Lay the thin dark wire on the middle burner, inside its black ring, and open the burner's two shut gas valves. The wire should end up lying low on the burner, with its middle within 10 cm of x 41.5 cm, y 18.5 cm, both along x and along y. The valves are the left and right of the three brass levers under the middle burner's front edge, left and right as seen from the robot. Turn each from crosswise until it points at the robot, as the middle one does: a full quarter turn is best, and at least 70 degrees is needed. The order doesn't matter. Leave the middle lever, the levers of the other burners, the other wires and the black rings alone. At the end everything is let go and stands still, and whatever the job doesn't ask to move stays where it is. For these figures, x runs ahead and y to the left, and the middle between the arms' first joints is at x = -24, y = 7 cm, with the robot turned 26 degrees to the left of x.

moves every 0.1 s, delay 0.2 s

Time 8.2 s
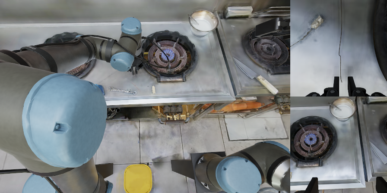C567 R593585336499587550600500502088 L491685365499600501597501524016

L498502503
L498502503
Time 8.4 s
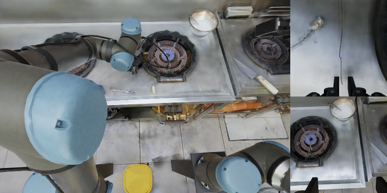C567 R593585336499587550600500502088 L491685365499600501597501524016

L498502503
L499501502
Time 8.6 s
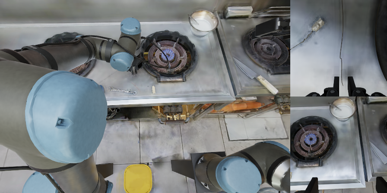C567 R593585336499587550600500502088 L491686365499600501597501524016

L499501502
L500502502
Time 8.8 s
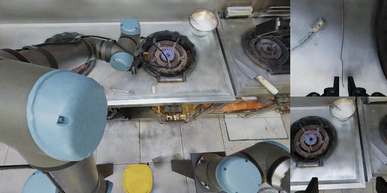C567 R593585336499587550600500502088 L490686366499600501597501524016

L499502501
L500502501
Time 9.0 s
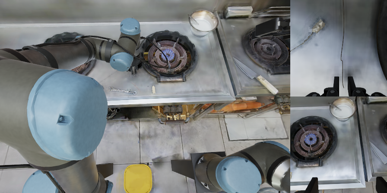C567 R593585336499587550600500502088 L490686366499600501597501524016

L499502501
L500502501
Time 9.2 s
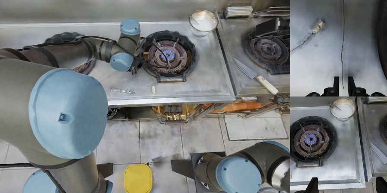C567 R593585336499587550600500502088 L490687366499600501597501524016

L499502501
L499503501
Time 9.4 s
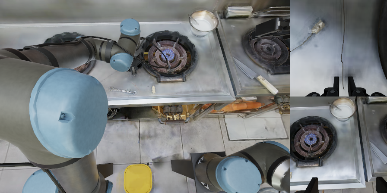C567 R593585336499587550600500502088 L490687366499600501597501524016

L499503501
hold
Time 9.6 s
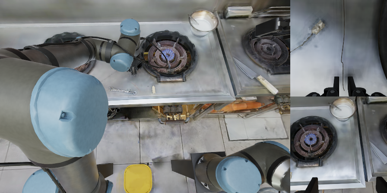C567 R593585336499587550600500502088 L490688366499600501597500524016

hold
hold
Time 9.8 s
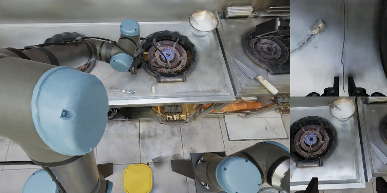C567 R593585336499587550600500502088 L490688366499600501597500524016

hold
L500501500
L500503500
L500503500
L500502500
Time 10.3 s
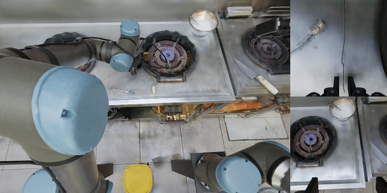C567 R593585336499587550600500502088 L490688366499600501597501524016

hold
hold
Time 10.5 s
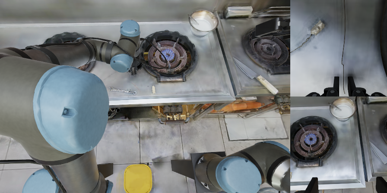C567 R593585336499587550600500502088 L490689366499600501597501524016

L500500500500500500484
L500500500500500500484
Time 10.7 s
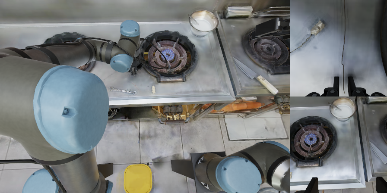C567 R593585336499587550600500502088 L490689366499600501597501524016

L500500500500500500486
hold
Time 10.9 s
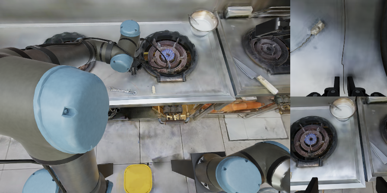C567 R593585336499587550600500502088 L490689366499600501597501524008

hold
hold
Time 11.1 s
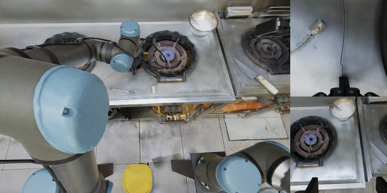C567 R593585336499587550600500502088 L490689366499600501597501524001

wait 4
L500498500
L500495500
L500490500
L500486501
L501484501
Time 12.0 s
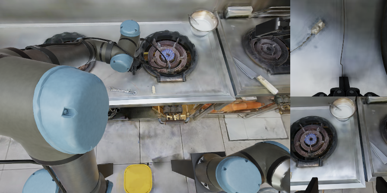C567 R593585336499587550600500502088 L490689366499600500597501524001

L501484501
L501484501
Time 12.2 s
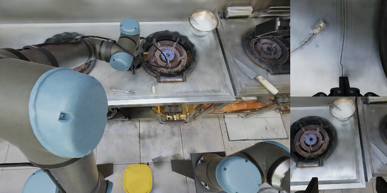C567 R593585336499587550600500502088 L490687366499600500597501524001

L500484501
L500484501
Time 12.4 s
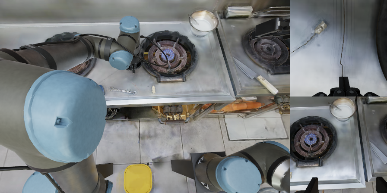C567 R593585336499587550600500502088 L490684366499600500597501524001

L501484502
L501484502
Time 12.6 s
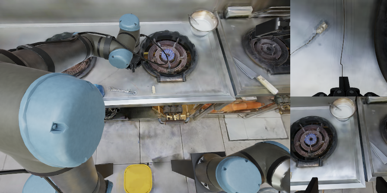C567 R593585336499587550600500502088 L490682366499600500597501524001

L501484501
L500488501
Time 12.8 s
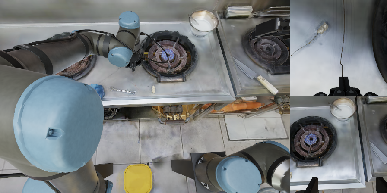C567 R593585336499587550600500502088 L490680366499600500597501524001

L500493501
L500497501
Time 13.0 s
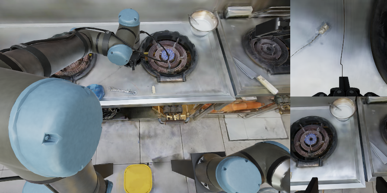C567 R593585336499587550600500502088 L490677366499600500597501524001

L501498501
L501498501
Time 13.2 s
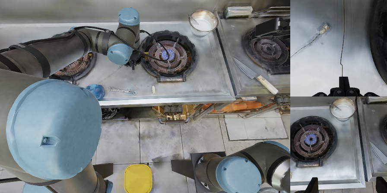C567 R593585336499587550600500502088 L490676366499600501597501524001

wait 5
L508499504
L528498514
L556499524499502500499
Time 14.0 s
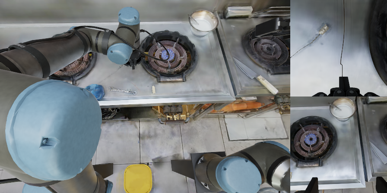C567 R593585336499587550600500502088 L490676367499600501597501524001

L578502528
L587504524499503500499
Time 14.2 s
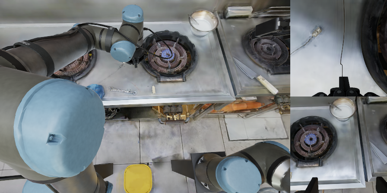C567 R593585336499587550600500502088 L496675370499600501597500524001

L579505516
L556505508
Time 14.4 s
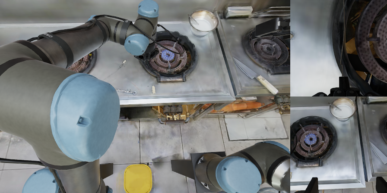C567 R593585336499587550600500502088 L511674375499600501598501522001

L526504502
L506504500
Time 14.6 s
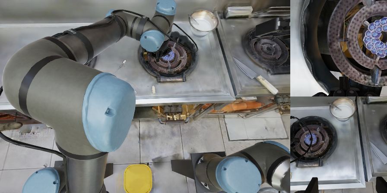C567 R593585336499587550600500502088 L525675378499600501598501521001

L499503499
L499503499
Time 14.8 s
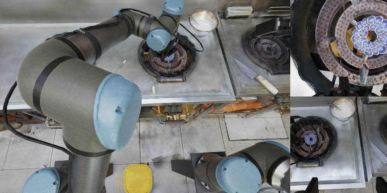C567 R593585336499587550600500502088 L529675379499600501598501521001

L499503499
L500502500
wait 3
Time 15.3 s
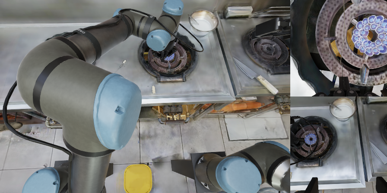C567 R593585336499587550600500502088 L529675378499600500598501521001

hold
L499505500
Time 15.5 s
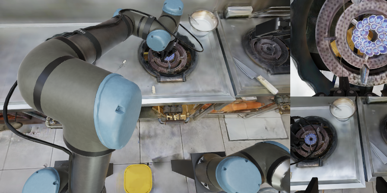C567 R593585336499587550600500502088 L529676378499600500598501521001

L499510500
L499513500
L499514499
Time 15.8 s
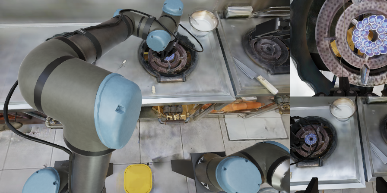C567 R593585336499587550600500502088 L529676379499600500598501521001

L499514499
L499514499
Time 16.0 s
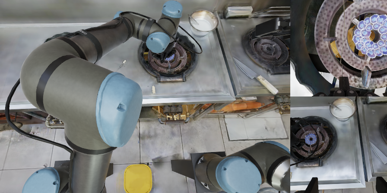C567 R593585336499587550600500502088 L529679379499600500598501521001

L500513500
L500513500
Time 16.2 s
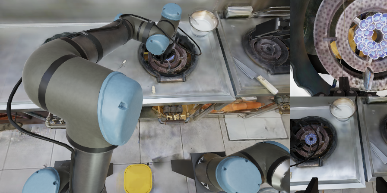C567 R593585336499587550600500502088 L529681378499600500598501521001

L500514500
L499514499
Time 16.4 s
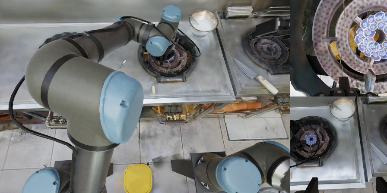C567 R593585336499587550600500502088 L529684378499600500598501521001

L499513499
L500512499
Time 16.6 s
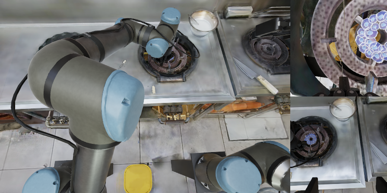C567 R593585336499587550600500502088 L529686378499600500598501521001

L500510500
L500509500
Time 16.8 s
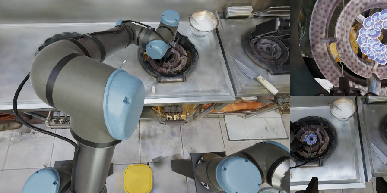C567 R593585336499587550600500502088 L529688378499600500598501521001

L500507499
L500506499
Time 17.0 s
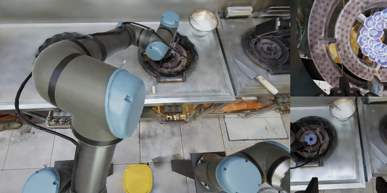C567 R593585336499587550600500502088 L529690379499600500598501521001

L500503499500501500515
L500501500500501500515
